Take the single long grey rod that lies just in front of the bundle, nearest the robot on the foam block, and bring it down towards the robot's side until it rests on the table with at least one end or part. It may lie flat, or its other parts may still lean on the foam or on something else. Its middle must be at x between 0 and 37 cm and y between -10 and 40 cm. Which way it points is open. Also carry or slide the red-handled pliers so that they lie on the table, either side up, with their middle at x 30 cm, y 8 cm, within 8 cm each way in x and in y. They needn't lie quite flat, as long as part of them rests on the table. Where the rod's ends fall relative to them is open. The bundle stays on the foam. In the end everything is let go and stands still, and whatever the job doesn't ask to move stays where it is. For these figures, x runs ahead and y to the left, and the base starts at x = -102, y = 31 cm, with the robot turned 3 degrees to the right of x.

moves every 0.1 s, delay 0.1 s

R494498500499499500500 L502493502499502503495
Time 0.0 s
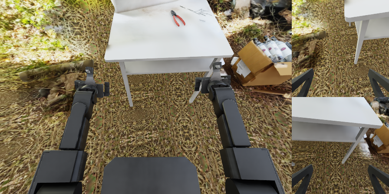C560 R576627351512551585599484496099e579605233 L437633349490557582599515502099e431605232

R487498499497498501500 L502485506497504506495
R478493500496496501495 L506471511496507511487
R469489500496495501495 L504457518497509515491
R460485502496494501493 L506451520499511515485
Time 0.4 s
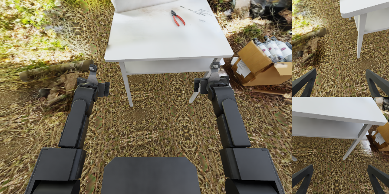C560 R573628350510557582599484499096e578605234 L438629349488563577596526494087e429604235

R457482504496493501500 L506454518498511515491
R470485505498495501500 L503470511499506509495
R472486504498496501500 L504469512499506509490
R467488501495495501500 L506468511495509513490
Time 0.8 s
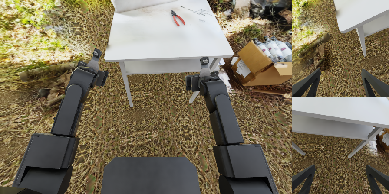C560 R561624350504563578599485507091e575606237 L441616354487565575589541481072e423600245

R469487503498495502500 L503470513499507509495
R468484505498495502491 L501463516501506509491
R468487502495495501491 L505468511496508513491
R471487503498496501500 L504475509498506509494
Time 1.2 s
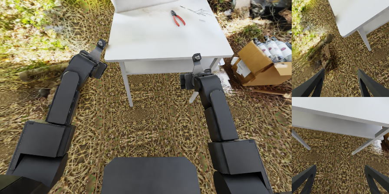C560 R551622350499569572598487514084e572606241 L443607357484568571579552468057e419596254

R468485503498495501500 L503466514500506509490
R467488500495495501500 L505467511496508512490
R471487503498496502500 L503474510498506509495
R468485504498495502492 L503467514499506509491
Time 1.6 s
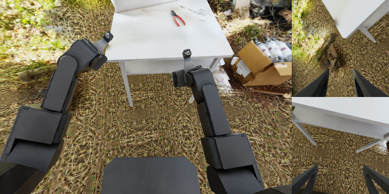C560 R541619350494574567597489520081e568605246 L445596361481569569567561458043e416590263

R467487500495495501492e494495519 L504470510495508513491
R471487503498496501500e497495517 L503476510498506509495
R470488503498494501500 L502470513499505508490
R473493499495495501500 L501477509495506510490
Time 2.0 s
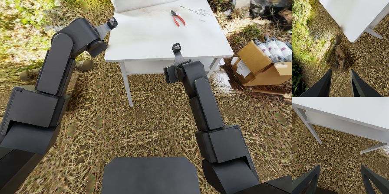C560 R531615350490577563596490526073e565604251 L448585364478569569554568450031e415583273

R471491501496496502500 L502480509496506509495
R475493501497497502494 L499477511498504508492
R482497500497497501494e502495512 L499484507497504507492
R484499500498497501500e506495512 L500487507497503506495
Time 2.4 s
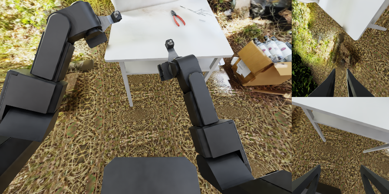C560 R523611350486580559595494531069e562603255 L450577366475570567540570441017e414576281

R488498501499497499500 L498488506498502505500
R496501501 L499490505498502503500
R496502500 L492492505499501506500
R494501500498499500500e506496509 L492492505499500505500
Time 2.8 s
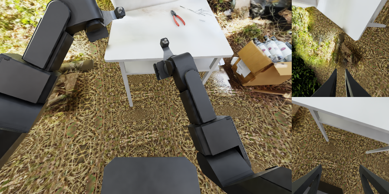C560 R519610350484580558594495533067e562602258 L451574368474571566533570437015e410567286

R492500500e507495511 L499495503498501503500
R495499502499498498500 L497491504499502505500
R496501501 L494491505500500503500
R497502500 L495495503
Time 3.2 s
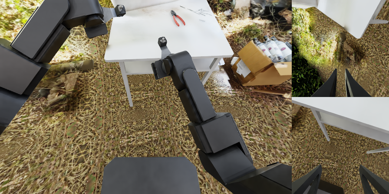C560 R517609350483581557594495534067e563601260 L451571369472570565529571436015e405558289

R498502500 L496500501e495491502
R498502500 L495500501
R498502500 L494497502
R498501500 L496497502
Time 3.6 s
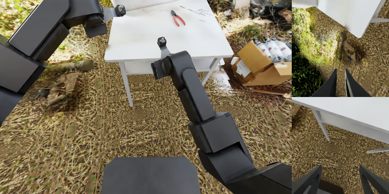C560 R517610350483581556594495535067e563601261 L451571369472570565528571435015e404555290

L497498502
L497499501
L498500501
hold
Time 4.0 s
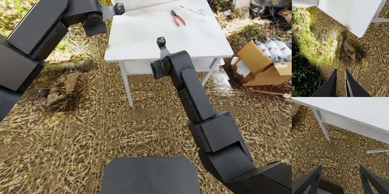C560 R516610350483581556594495535067e563601261 L451570369471570565528571436015e404554290

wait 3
B505499500
B510498500
B515496500
B518495500
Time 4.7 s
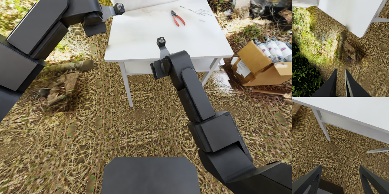C560 R516610350483581556594495535067e563601261 L450570369471570565528571436015e404554290

B520494500
B520494500
B520494500
B520494500
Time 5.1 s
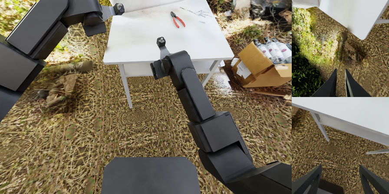C560 R516610350483581556594495535067e563601261 L450570369471570565528571436015e404554290

B520494500
B520494500
B520494500
B520494500
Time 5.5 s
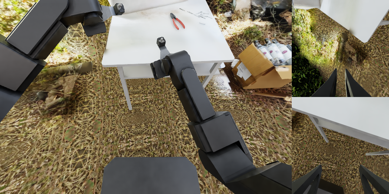C560 R516610350483581556594495535067e563601261 L450570369471570565528571436015e404554290

B520494500
B520493500
B520493500
B520493500
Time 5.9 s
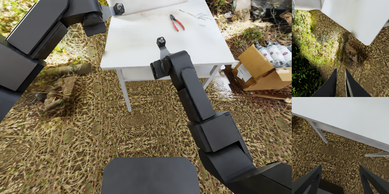C560 R516610350483581556594495535067e563601261 L450570369471570565528571436015e404554290

B520494500
B520494500
B520494500
B520494500
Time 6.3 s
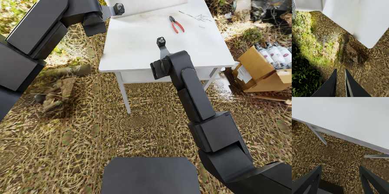C560 R516610350483581556594495535067e563601261 L450570369471570565528571436015e404554290

B520494500
B520494500
B519494500
B519494500
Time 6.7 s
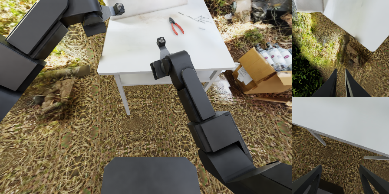C560 R516610350483581556594495535067e563601261 L450570369471570565528571436015e404554290

B519494500
B520494500
B520493500
B520493500
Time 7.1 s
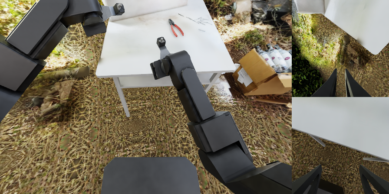C560 R516610350483581556594495535067e563601261 L450570369471570565528571436015e404554290

B520493500
B520494500
B520494500
B520494500
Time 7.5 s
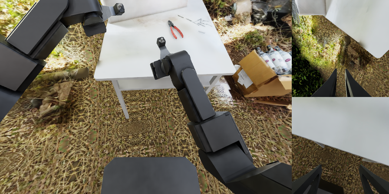C560 R516610350483581556594495535067e563601261 L450570369471570565528571436015e404554290

B520494500
B520494500
B520494500
B520494500
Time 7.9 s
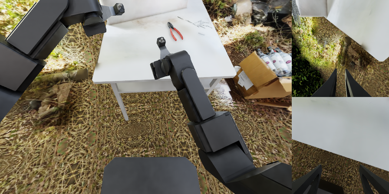C560 R516610350483581556594495535067e563601261 L450570369471570565528571436015e404554290

B520494500
B520494500
B520493500
B520493500
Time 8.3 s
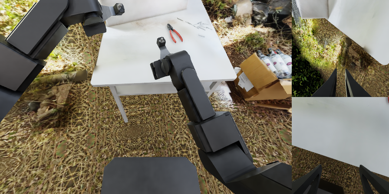C560 R516610350483581556594495535067e563601261 L450570369471570565528571436015e404554290

B520493500
B520494500
B520494500
B520494500
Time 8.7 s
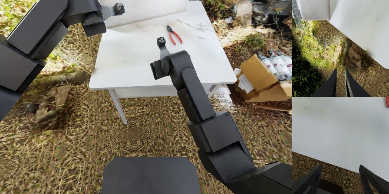C560 R516610350483581556594495535067e563601261 L450570369471570565528571436015e404554290

B520494500
B520494500
B520494500
B520494500
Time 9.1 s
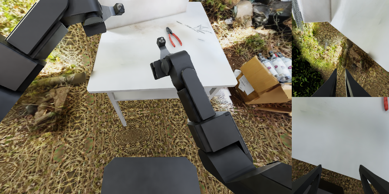C560 R516610350483581556594495535067e563601261 L450570369471570565528571436015e404554290

B519494500
B519494500
B519494500
B520494500
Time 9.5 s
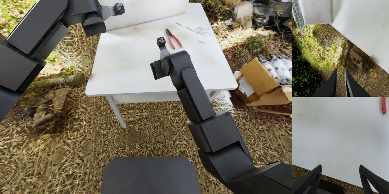C560 R516610350483581556594495535067e563601261 L450570369471570565528571436015e404554290

B520493500
B520493500
B520493500
B520494500
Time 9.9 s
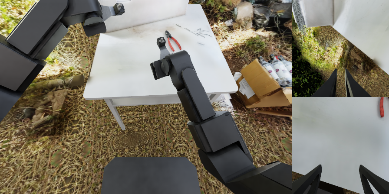C560 R516610350483581556594495535067e563601261 L450570369471570565528571436015e404554290

B520494500
B520494500
B520494500
B520494500
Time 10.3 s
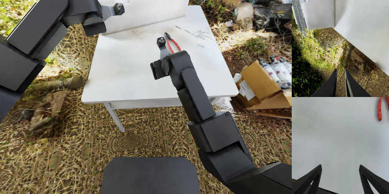C560 R516610350483581556594495535067e563601261 L450570369471570565528571436015e404554290

B520494500
B520494500
B520494500
B520494500
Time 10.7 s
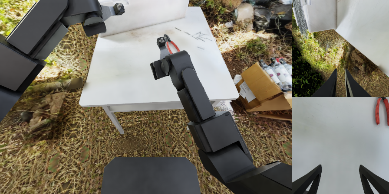C560 R516610350483581556594495535067e563601261 L450570369471570565528571436015e404554290

B520493500
B520493500
B520493500
B520494500
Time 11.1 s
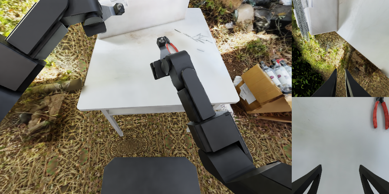C560 R516610350483581556594495535067e563601261 L450570369471570565528571436015e404554290

B520494500
B520494500
B520494500
B520494500
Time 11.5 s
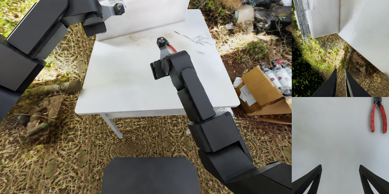C560 R516610350483581556594495535067e563601261 L450570369471570565528571436015e404554290

B520494500
B520494500
B520494500
B519494500
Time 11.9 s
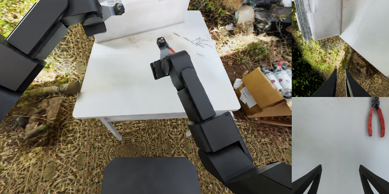C560 R516610350483581556594495535067e563601261 L450570369471570565528571436015e404554290

B519494500
B519493500
B520493500
B520493500
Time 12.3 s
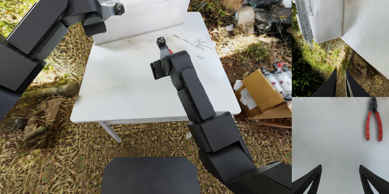C560 R516610350483581556594495535067e563601261 L450570369471570565528571436015e404554290

B520494500
B520494500
B520494500
B520494500
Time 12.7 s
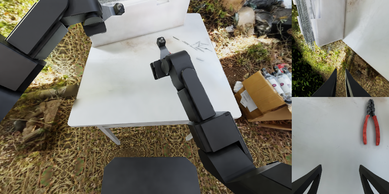C560 R516610350483581556594495535067e563601261 L450570369471570565528571436015e404554290

B520494500
B520494500
B520494500
B520494500
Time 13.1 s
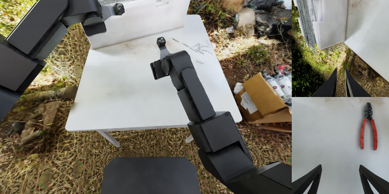C560 R516610350483581556594495535067e563601261 L450570369471570565528571436015e404554290

B520494500
B520494500
B520493500
B520493500
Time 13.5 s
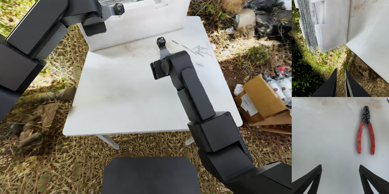C560 R516610350483581556594495535067e563601261 L450570369471570565528571436015e404554290

B520493500
B520494500
B520494500
B520494500
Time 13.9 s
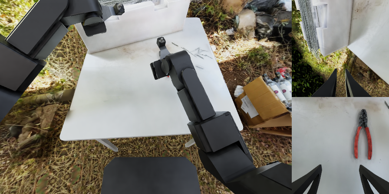C560 R516610350483581556594495535067e563601261 L450570369471570565528571436015e404554290

B520494500
B520494500
B520494500
B520494500
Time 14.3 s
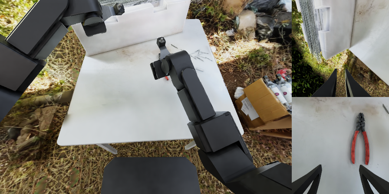C560 R516610350483581556594495535067e563601261 L450570369471570565528571436015e404554290

B519494500
B519494500
B519494500
B520493500
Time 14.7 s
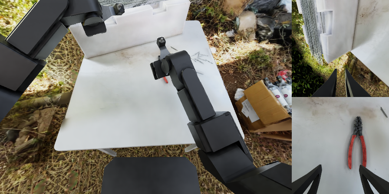C560 R516610350483581556594495535067e563601261 L450570369471570565528571436015e404554290

B520493500
B520493500
B520494500
B520494500
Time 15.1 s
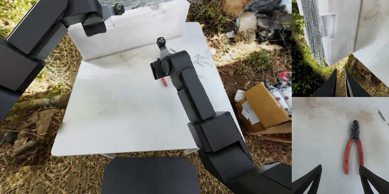C560 R516610350483581556594495535067e563601261 L450570369471570565528571436015e404554290

B520494500
B520494500
B520494500
B520494500
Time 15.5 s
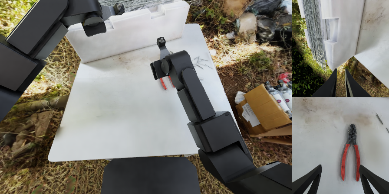C560 R516610350483581556594495535067e563601261 L450570369471570565528571436015e404554290

B520494500
B520494500
B520494500
B520493500
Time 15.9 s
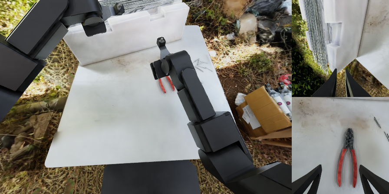C560 R516610350483581556594495535067e563601261 L450570369471570565528571436015e404554290

B520493500
B520493500
B520494500
B520494500
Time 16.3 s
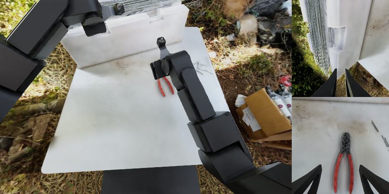C560 R516610350483581556594495535067e563601261 L450570369471570565528571436015e404554290

B520494500
B515495500
B510496500
B505497500
